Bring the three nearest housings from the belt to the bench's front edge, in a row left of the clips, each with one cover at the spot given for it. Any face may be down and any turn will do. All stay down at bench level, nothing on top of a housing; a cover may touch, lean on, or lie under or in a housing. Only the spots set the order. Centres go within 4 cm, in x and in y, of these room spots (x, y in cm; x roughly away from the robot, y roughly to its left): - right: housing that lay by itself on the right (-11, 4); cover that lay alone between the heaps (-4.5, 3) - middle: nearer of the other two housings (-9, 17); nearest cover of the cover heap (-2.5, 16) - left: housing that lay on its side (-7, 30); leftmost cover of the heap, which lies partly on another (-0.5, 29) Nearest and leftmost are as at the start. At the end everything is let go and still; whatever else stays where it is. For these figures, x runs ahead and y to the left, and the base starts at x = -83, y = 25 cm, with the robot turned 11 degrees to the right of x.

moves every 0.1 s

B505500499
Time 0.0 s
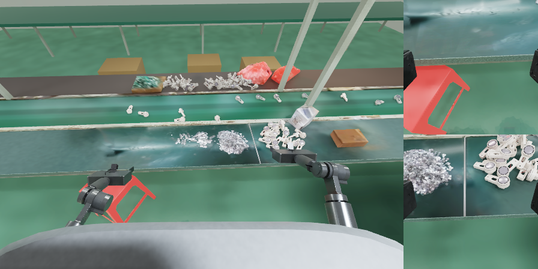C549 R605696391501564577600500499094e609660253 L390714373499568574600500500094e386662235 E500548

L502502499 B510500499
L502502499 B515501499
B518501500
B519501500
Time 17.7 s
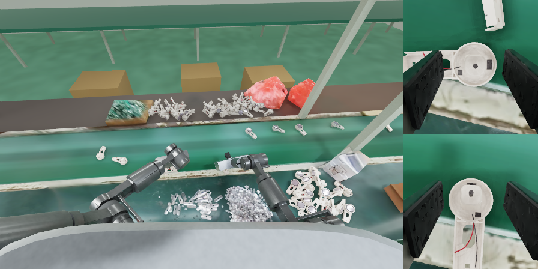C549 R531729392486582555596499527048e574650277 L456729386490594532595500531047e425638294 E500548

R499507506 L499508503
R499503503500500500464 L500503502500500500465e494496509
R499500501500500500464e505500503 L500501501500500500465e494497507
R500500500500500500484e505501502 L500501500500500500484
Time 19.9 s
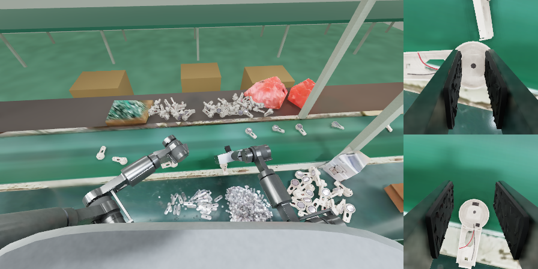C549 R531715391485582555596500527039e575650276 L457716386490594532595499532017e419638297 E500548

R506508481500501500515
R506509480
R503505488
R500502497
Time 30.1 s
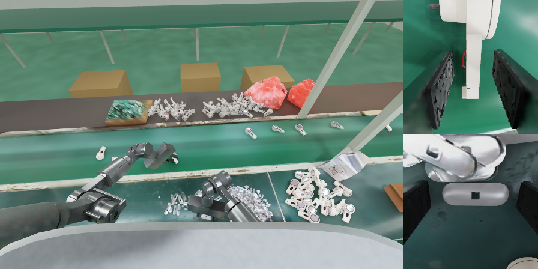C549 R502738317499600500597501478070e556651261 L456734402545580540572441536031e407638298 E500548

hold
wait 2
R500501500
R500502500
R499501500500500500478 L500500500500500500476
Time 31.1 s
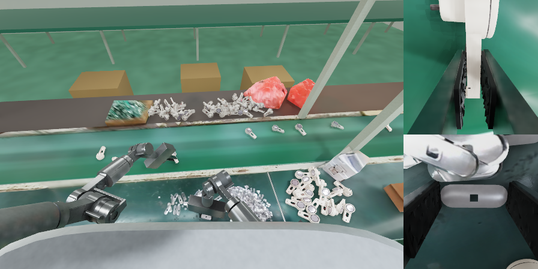C549 R503738317500600499597500478052e557651261 L456734402545580540572441536010e407638298 E500548

hold
R500490500500500500506 L500493500
R500480500 L500486500
R500477500e508502507 L499478499
R500477500e509501509 L499470499e488509492
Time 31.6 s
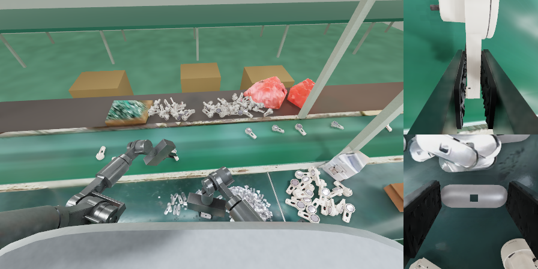C549 R502730316500600499597500478052e558651262 L457725402546579540572440536010e406641295 E500548

R501487501 L499476499e487505496
R500497501 L498484499
L500492500
Re504501503
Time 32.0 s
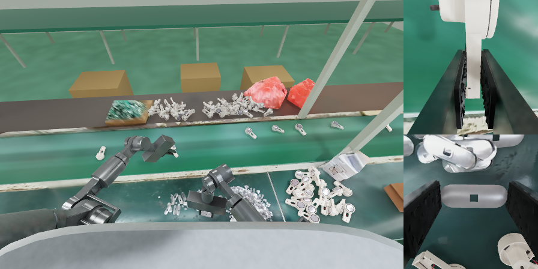C549 R502728317499600500597500478052e559651263 L457718402546579540572440535010e403642294 E500548

Re504501503
hold
hold
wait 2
L499501489
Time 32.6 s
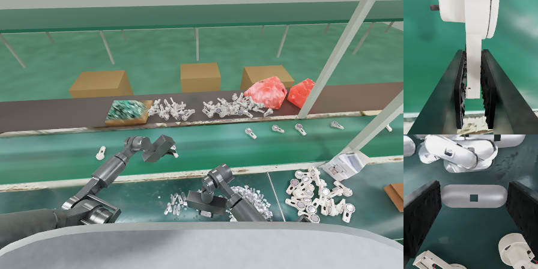C549 R502728317499600500597500478052e560651264 L457718402546579541572440535010e403644292 E500548

L499501477500498500500
L500502459499496500500
L500502445500495500500
Re508501507 L499503439500494500500e497531433
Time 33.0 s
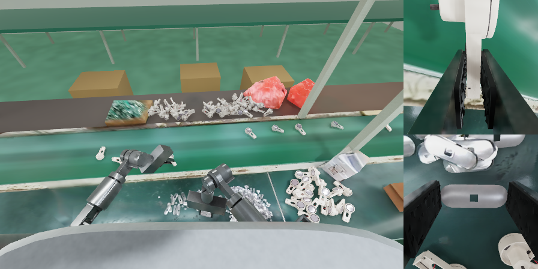C549 R502728317499600500597501478052e560651264 L456718384543579543569440540010e403654272 E500548

Re509501509 L499506436499493500500e498525433
L500503437500493500500
L498505436499492500500
R497501497500500500490 L499506434499491500500
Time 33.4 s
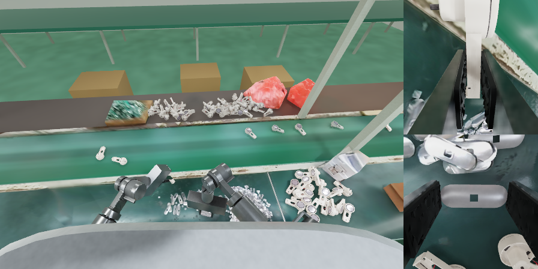C549 R503728317500600500597500478052e561651266 L455719357537579548564441549010e406662243 E500548

R494501495 L500504435500491500500e507503429
R489502492500500500504e500499504 L500504436499491500500e503498432
R484502488e497498504 L499504437499492500500
R479503484 L499505435499491500500
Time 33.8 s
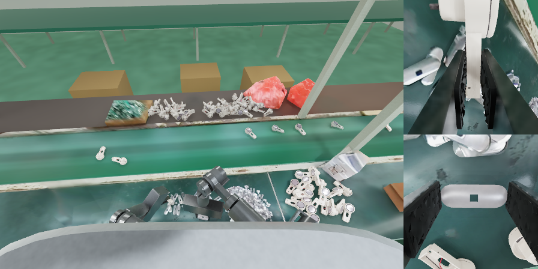C549 R497729313500600500597500478051e559650266 L455720330530580552557441557010e410660212 E500548

R475503482 L499504434499491500500
R474503481 L499503436499492500500e500478435
R474504481 L499505435499492500500e493474437
R478507484 L498503437500494501500
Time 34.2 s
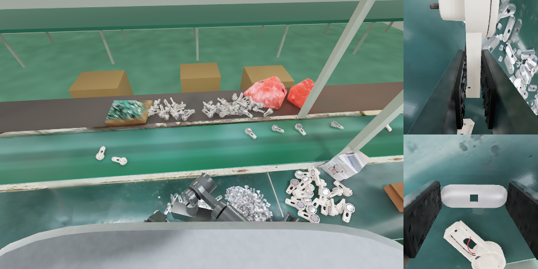C549 R486730305500600500598500478051e552648263 L454721303523580556550441564010e413650184 E500548

R484511488e494496504 L499503434499494500500
R491513493e499498508 L500511442499495500500e499466452
R497513498 L500519448499497500500e492472464
R499511500 L499524470
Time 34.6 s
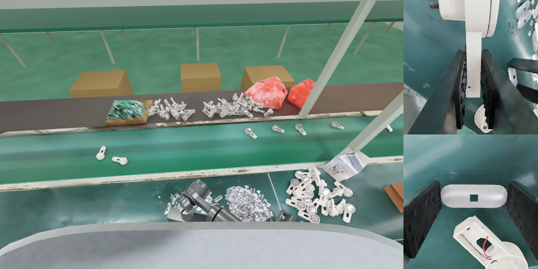C549 R483736302500600500598500478051e550647263 L455726281521580556545441567010e414637166 E500548

R500509500 L500527490
R501507500 L500519499
R501505500 L500511502e485510507
R501503500500500500514 L500506501500500500520e484508505
